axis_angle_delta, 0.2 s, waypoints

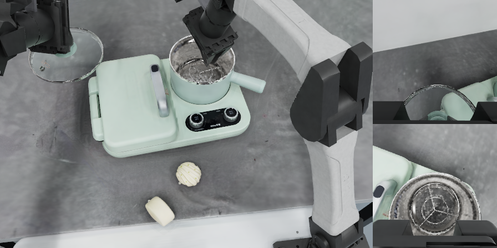R 415 -120 161, 34 17 -93, 45 -89 0, 17. L 431 191 239, 80 -21 -57, -25 -97 0, 27. Camera -116 7 760, 52 -7 -85, -12 -99 1

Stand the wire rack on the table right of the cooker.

right position: 2.6 1.6 -2.7; rotation: 0.27 -0.37 0.89 18.0; gripper: 1.9
left position: 0.0 0.0 0.0; rotation: 0.33 -0.60 0.73 0.3; gripper: 0.0
